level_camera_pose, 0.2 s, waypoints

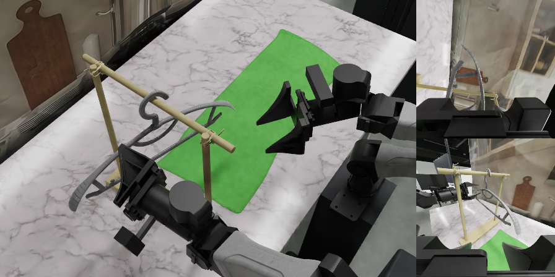R 127 822 633, -97 12 -19, -19 -1 98, 74. L -152 742 528, -82 -5 57, -9 -97 -22, 45. Camera 1021, 0 80 61, 100 0 0
R532705408403512481481499598074 L462685382418495557491403478045

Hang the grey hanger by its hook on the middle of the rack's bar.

R532705408403512481481498598074 L462688371415498552490403480045
